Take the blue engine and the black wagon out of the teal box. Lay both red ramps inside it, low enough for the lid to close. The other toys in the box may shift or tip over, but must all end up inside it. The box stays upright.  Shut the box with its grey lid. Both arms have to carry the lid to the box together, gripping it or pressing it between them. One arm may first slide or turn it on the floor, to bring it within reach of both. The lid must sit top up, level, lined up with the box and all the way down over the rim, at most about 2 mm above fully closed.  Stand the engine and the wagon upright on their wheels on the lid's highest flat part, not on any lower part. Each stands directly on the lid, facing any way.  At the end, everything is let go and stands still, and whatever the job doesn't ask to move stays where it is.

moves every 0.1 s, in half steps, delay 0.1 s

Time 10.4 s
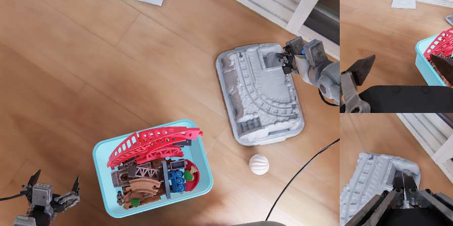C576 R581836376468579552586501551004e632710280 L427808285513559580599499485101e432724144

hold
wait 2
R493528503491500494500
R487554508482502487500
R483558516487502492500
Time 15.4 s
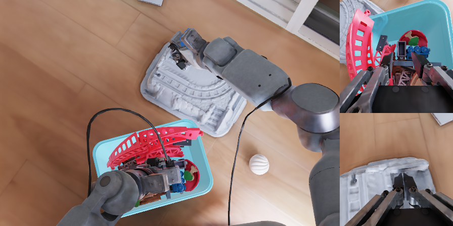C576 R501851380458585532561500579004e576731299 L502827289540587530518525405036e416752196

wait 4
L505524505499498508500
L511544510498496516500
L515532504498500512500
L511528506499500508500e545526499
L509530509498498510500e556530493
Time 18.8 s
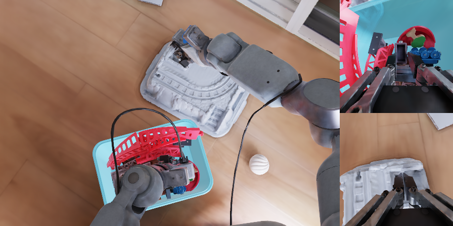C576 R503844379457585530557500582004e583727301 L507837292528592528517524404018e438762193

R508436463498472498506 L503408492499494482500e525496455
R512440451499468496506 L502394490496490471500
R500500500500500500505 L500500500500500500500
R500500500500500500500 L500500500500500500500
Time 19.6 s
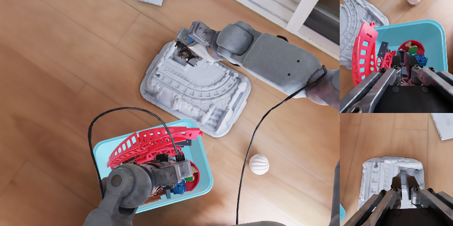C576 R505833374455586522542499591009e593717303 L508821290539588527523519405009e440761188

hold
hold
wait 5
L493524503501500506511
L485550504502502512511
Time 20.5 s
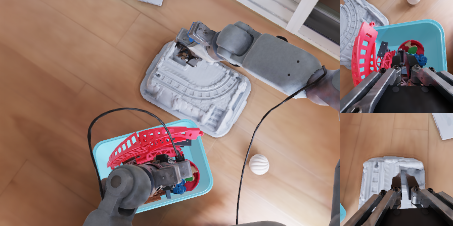C576 R505833373455586522542499591009e593717303 L508822290538588528523520405010e440761187

L486564502502504514520
L487560504502504512515e524506500
L492538501501502508510e527506496
L496534499499500506507
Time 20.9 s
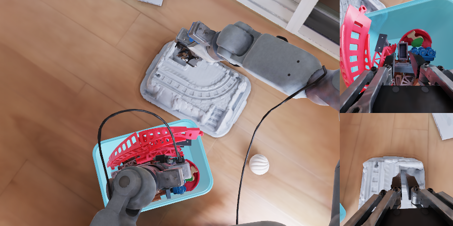C576 R505833373455586522542499591009e593717303 L505832291531591529519524405029e442762188

L499534504
L502526502
L503520505
L507518507
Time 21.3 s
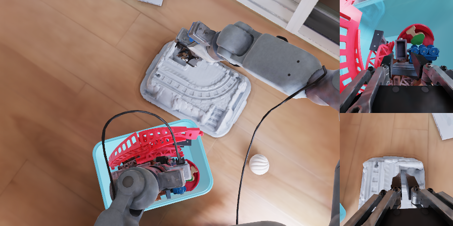C576 R505833373455586522542499591009e593717303 L504837291529591529518524405035e444762187

L507518505
L506512503
L505510505
L507512505
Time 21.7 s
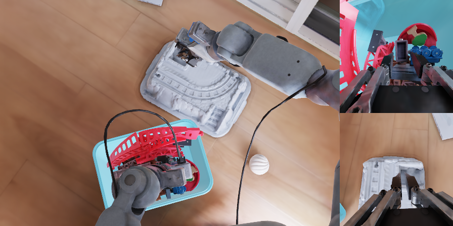C576 R505833373455586522542499591009e593717303 L505840292529591529518524405035e445763188

L507514505
L506516503
L504510503
L504504503
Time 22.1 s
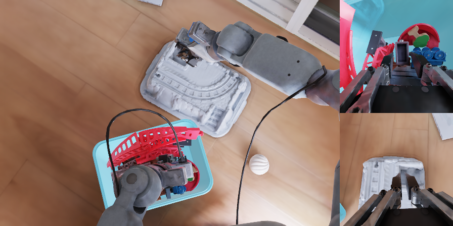C576 R505833373455586522542499591010e593717303 L506842293529591529518524405035e446763189

L504500503
L504502503500500502474
L502502500500500502474
L502502500500500500482
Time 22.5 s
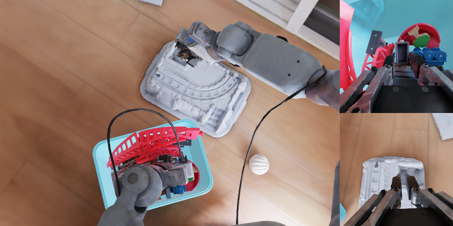C576 R505833373455586522542499591010e593717303 L506842293528591529518525405025e447763189

L500502500500500500487
L500502500500500500487
L500500500500500500487
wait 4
R508476475500484498505 L503480496
R516452452499468494505 L505458495
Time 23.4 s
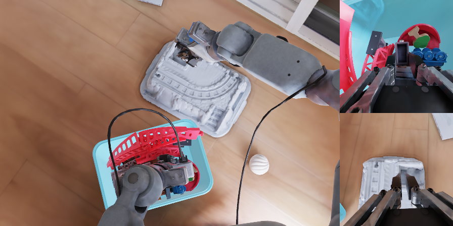C576 R506833372455587521540499592010e594716304 L506842293528591529518524405023e446763190

R515436446499460494509 L507440495
R509434443499460494507 L507436495501500496490
R513440441499462494510 L505418493498498486490
R511442441499462496506 L503398492498494477490
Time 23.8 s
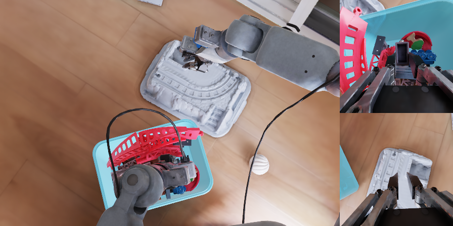C576 R510822361455589507515499599020e601705305 L508831291531591527519522404023e445763188

R508450447501462496509 L479408495499490478490e489486466
R508460451503464496506 L460428494499490480490
R506474464502476498500 L460458494500492488490
R503482470500480498500 L450478498501492492490
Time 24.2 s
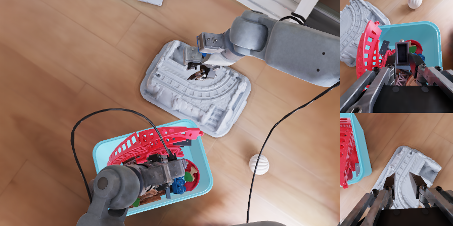C576 R513813350458591497490499599029e605696306 L504816289543586528527517405023e442760183

R503484468501476496500 L438490492499492492490
R503480466502474498500 L418498493499490496490
R499486478502484500500e506492499 L448498496500494498490e470482483
R501492478502484498500 L448498496500494498490e468480485
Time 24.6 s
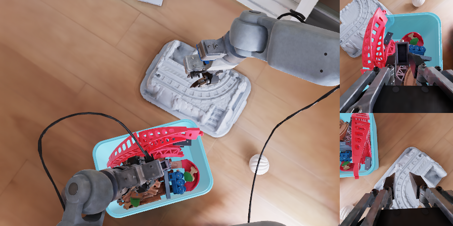C576 R514810344460591491475499597029e606692306 L492814288546584529533514407023e439757178

R500492472502480498500 L438498492499494494490
R499488465502476498500 L420502491497492495490
R499490478502482500500 L442504493496494497490
R499492478502482500500 L444502493498494498490e470478485
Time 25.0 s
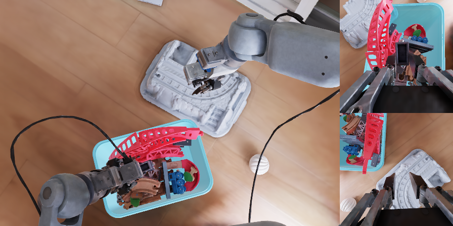C576 R515809338463592487462498592029e606690306 L481813287548582531538512408023e433753174

R502496472502478498500 L437502490499492494490e465472480
R501494466502476498500 L419506489499490496490
R498494475502484500500 L445506491498494498490
R498496475502482500500 L444502493496494497490
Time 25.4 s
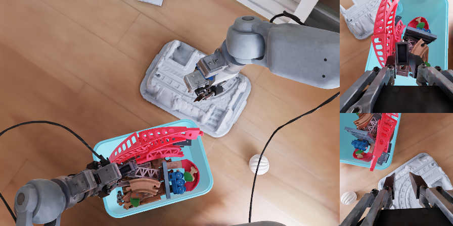C576 R515808333465592483450497586029e606689306 L469814286550580533543510410023e428748171

R500498472502478498500 L436500492497492493490e469476491
R499498467502476498500 L418504491499490496490e463470488
R496498477502482500500e500504500 L443506489498494500490
R498500477502482500500e502504498 L445504491496494497490
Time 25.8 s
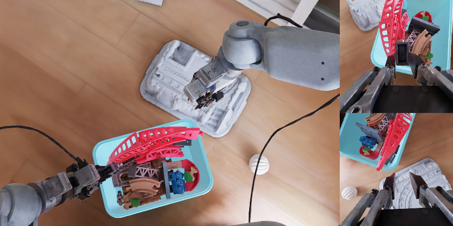C576 R516808327469593480438496578029e605687307 L457814285551579534548507412023e424745169

R497500469502478500500 L438500492497494493490
R500500464504476501500 L418504491497490495490e466474495
R498498475502482500500 L445504491498494498490e468472495
R498498473502480500500 L445514491496494501490
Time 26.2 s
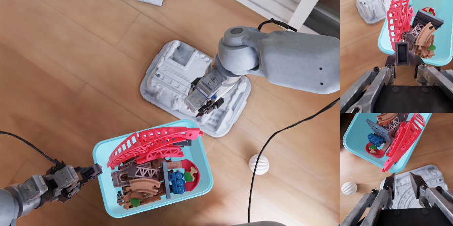C576 R516809322471593477427494569029e605687307 L445813284553577536552504415023e420742169

R499498467504474499500 L440518493494492499490
R498498463502474498500 L436518494496492499490
R498498461502472500500 L446534498493492505490e472484512
R500500460504470501500 L452552498488492512490e471488518
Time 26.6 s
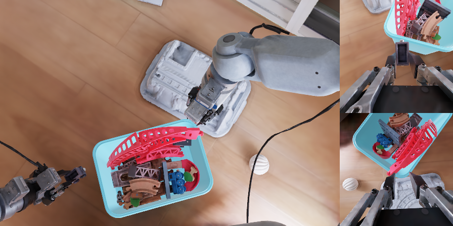C576 R516809316476594475417494555029e603686308 L433817282551578536556501417023e417740170

R499500465504476499500 L466546497488496510490
R497498467502476500500 L482550501490496513490
R499498467504474501500e493502503 L483564505487494518490
R500500464504474499500e493504503 L491570505485496518490
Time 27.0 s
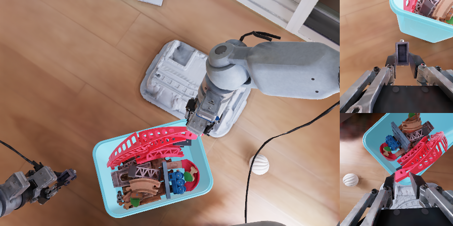C576 R517809309481594473408492539029e601685309 L426829282541586531560500420023e413739174

R494500459502474500500 L493570505487496518490
R496502461502474500500 L493570505487496518490
R498504463502474500500 L493572503485496518490
R498502477502484500500 L495542505492498511490
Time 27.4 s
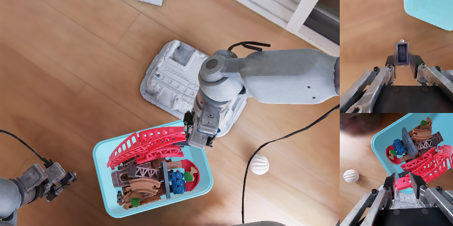C576 R517810302486595472403492522029e599686309 L424844283528593523563500422023e414744180

R494508473502478500500 L501532504495500503490
R494518461504468501500 L495540503495500505490
R484534449504464503500 L498542502
R483546451504466503500 L500534500
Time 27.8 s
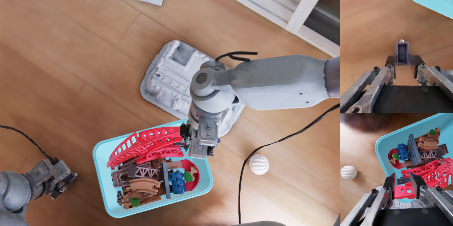C576 R515812296490596473400491503029e595687311 L423852283523595519564500423023e415747185

R489534466502478502500 L498520500
R489530480500488502500e484530501 L500508502
R487534490502490502500
R486532486500490502500
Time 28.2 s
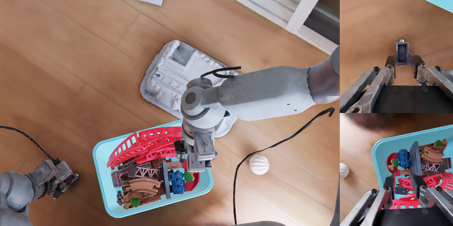C576 R513820290492596473401489489029e589692312 L423855283523595519564500423023e416748186

R489526490500492502500
R491522494500494502500
R495518495500494500500
R494514497
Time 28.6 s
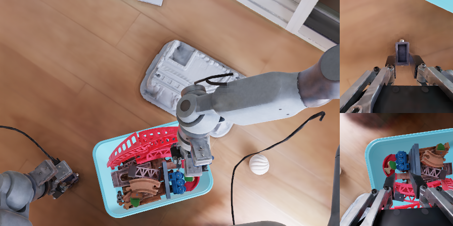C576 R511825287492596472402488484029e586696312 L423855284523595519564500423023e416748186

R494514497502496502500e501520496
R494514497e503522494
R495512493500496500500
R496508499
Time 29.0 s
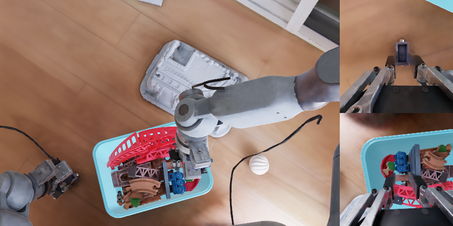C576 R510828286492596473403487481029e586699311 L423855284523596519564500423023e416748186

R496504501 L500500500500500500522
L500500500500500500522
L500500500500500500518
L500500500500500500506
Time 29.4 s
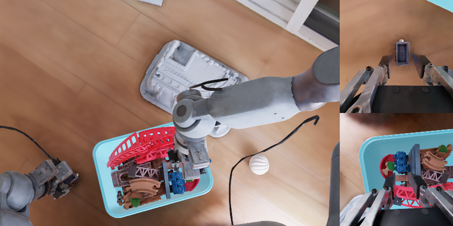C576 R509828286493596473403487480029e585700311 L423855283523596519564500423041e416748186

hold
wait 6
R500528488
R499554478500502500500
R503542478
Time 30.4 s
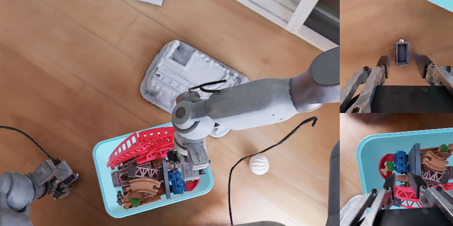C576 R509832285493596473403487480029e584702311 L423856283523596519564500423044e416748186

R502534484498504500506e506536489
R498538489500504502506e506542485
R501542482
R500532490
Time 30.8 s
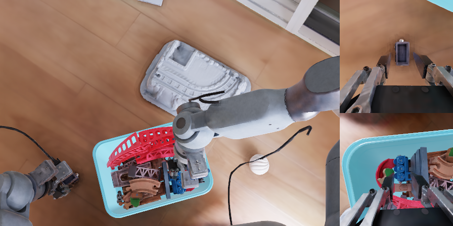C576 R509840281492596472403487481034e583709309 L423856283523596519564500423044e416748186

R497526493
R499522494
R501514496e506524489
R500512498e510524489
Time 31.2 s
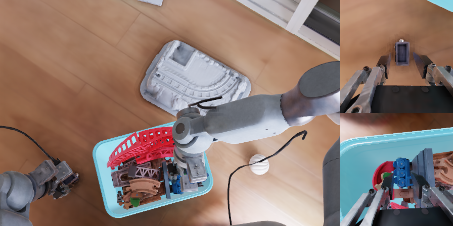C576 R508845280492596472403486481035e582713308 L423856283523596519564500423044e416748186

R498514498
R498514498
R499514496
R499512496
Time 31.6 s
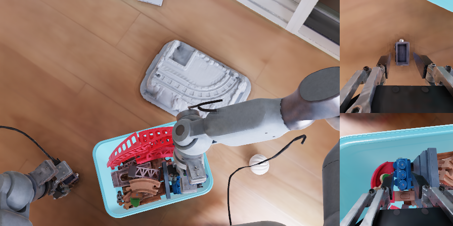C576 R508847279492596472403486482035e583717306 L423856283523596519564500423044e416748186

R500508498
Re507510493
R500500500500502500473e507510495
R500500500500502500473
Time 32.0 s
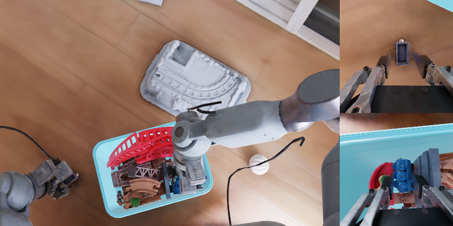C576 R508849279492596472403486482031e583718305 L423856283523596519564500423044e416748186

R502500502500502500481
R502500502500500498482
R502500500500500498482
R502500502500500500482
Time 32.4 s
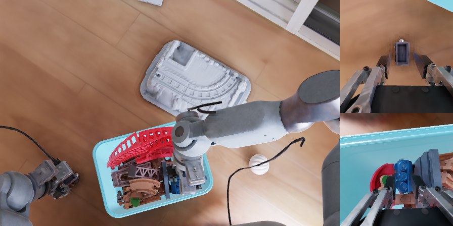C576 R508849278492596472402487482027e583719305 L423856283523596519564500423044e416748186

hold
hold
hold
hold
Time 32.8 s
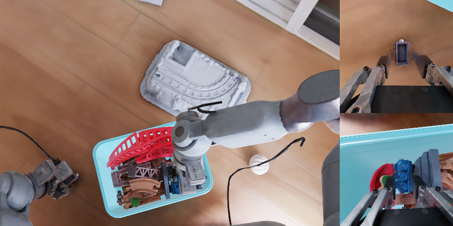C576 R508849278492596472402486482027e583718305 L423856283523596519564500423044e416748186

R506478503
R511456506
R509438507
R507430507
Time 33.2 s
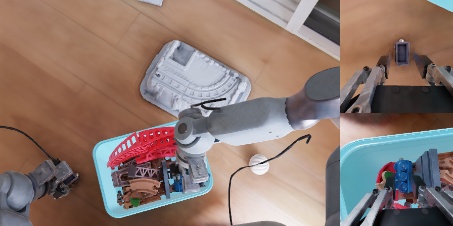C576 R510843280493596472402488482027e586715306 L423856283523596519564500423044e416748186

R509428509496500501490
R508426511492498501490e534466503
R510426516492498501490e534468501
R502454511
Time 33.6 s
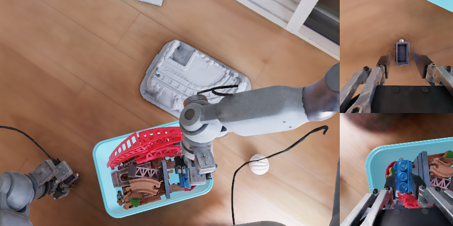C576 R514829282494595469402488482027e593707307 L423856283523596519564500423044e416748186

R508458511496504501490
R519444511492508501490
R511454518495506503490
R514470514497514504490
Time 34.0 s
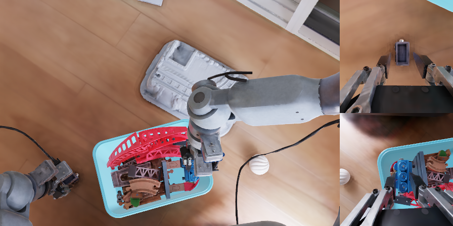C576 R517820286492594466402487486027e599702307 L423856283523596519564500423044e416748186

R525474508493524503490
R532478515493530503490
R528484515495532505490
R531492511495534505490
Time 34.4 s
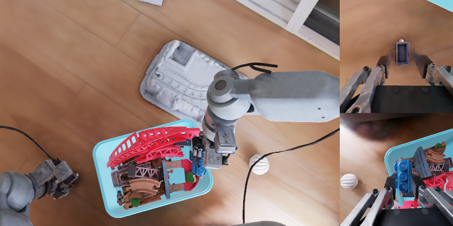C576 R523816289484592464401485504027e610698303 L423856283523596519564500423044e416748186

R531496509493536505490
R531498507493536503490 L495470495
R531498509495536503490 L487442490
R516498502497522504490e538508467 L486452496
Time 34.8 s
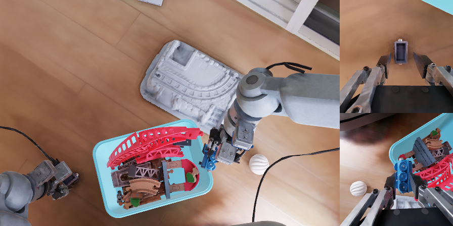C576 R530815292473591467406484531027e622697295 L423852282523596518564499423044e415747186

R516500502495522503490e536510467 L500452500490502496500
R519500505495528503490 L511440498479502493500
R521504505498522502490 L502446514488502498500
R514504502497520504490 L512448516485502496500
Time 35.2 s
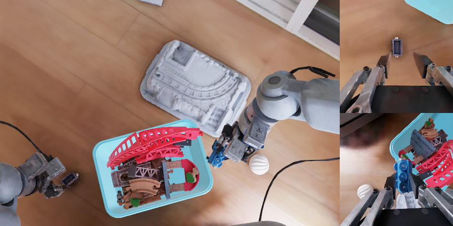C576 R535816294467590471413483547027e630698288 L422841282526596510563491423044e409743188

R515508504497528504490 L521440507473504492500
R519508505500524502490 L509444522483504495500
R516512501500522502490 L508450515481502495505e451462565
R515518504500528502490 L515444504471502491505e445452580
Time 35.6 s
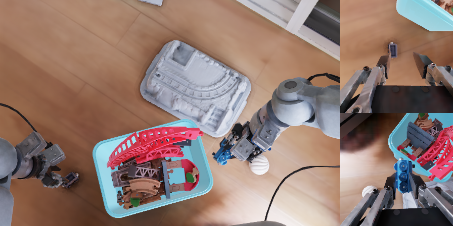C576 R539817295461589477423482561027e635697282 L426830283531595495561476425044e402740199

R514518500500522502490 L502450512480504497500
R512526500502522502490 L515454519483504493500
R514538502504530501490 L528448515478504488500
R513530496502522500490 L510462516486504496500
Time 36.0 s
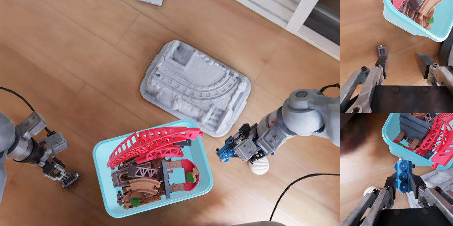C576 R543822297456589486436480574027e639698278 L431819285538590479557459428048e394731213

R507540493504520499490 L515472519490504496500
R506558503508528499490 L544468519490506488500
R506550491504520499490e501532484 L527476522495504495500
R507548491504518499490e501532484 L530488525501504494500e492470539
